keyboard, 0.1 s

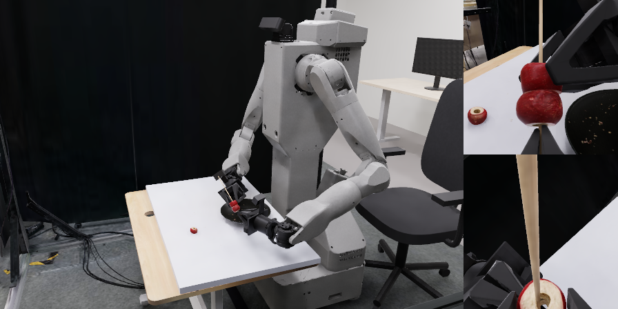R 6 652 1265, 1 5 -100, -80 59 2, 33. L 31 681 1233, -71 1 71, 71 1 71, 1. Camera 780, 0 34 94, 100 0 0

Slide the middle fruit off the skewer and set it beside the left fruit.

R> a1 f1 w1 x4 L> x1
